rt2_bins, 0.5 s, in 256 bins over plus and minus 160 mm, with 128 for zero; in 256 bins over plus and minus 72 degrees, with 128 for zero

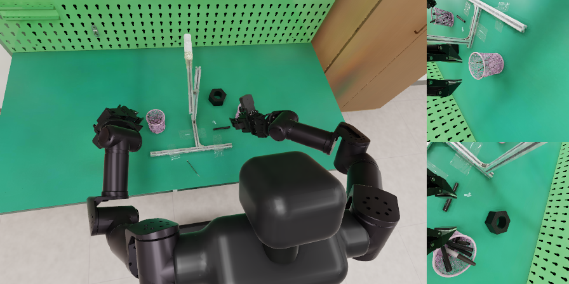R 577 -135 128, 64 25 -73, 40 -91 4, 50. L 574 318 205, 49 -37 -79, 75 65 16, 29. Camera 7 184 1154, 40 -17 -90, -15 -98 11

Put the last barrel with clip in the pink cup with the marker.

0 132 146 88 124 127 152 142 128 128 128 128 128 128 188
